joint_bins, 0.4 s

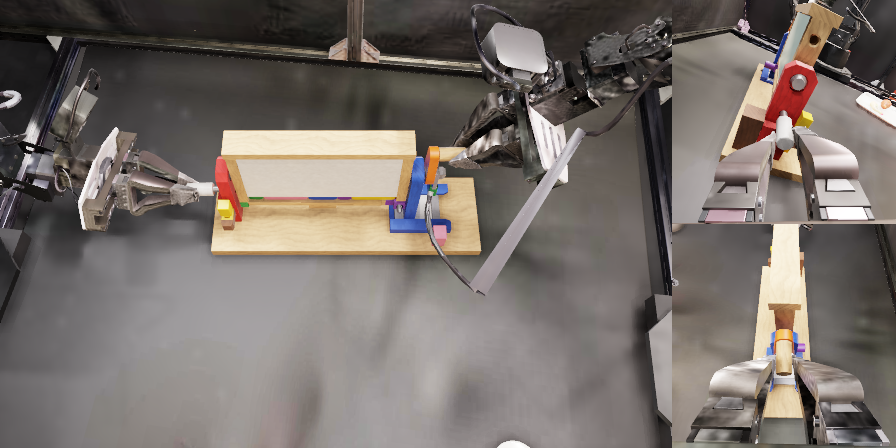R joints -46 -7 40 55 42 -91, 186 -132 153, -8 70 -71, 99 12 1, 13. L joints 61 25 69 -121 80 159, 154 176 71, 3 -99 -16, -92 -9 38, 13. Camera -168 -42 699, 42 5 -90, 11 -99 -1

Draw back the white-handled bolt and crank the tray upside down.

128 128 128 128 128 128 0 128 128 128 128 128 128 0
